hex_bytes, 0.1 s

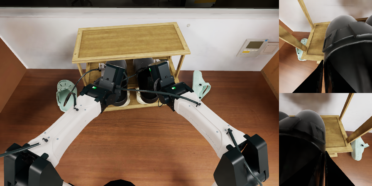R 85 543 474, 0 60 80, 100 -3 2, 8. L -149 544 447, -27 61 74, 96 18 20, 9. Camera 786, 0 80 59, 100 0 0

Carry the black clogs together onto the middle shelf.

800800800800800800FFF800800800800800800FFF
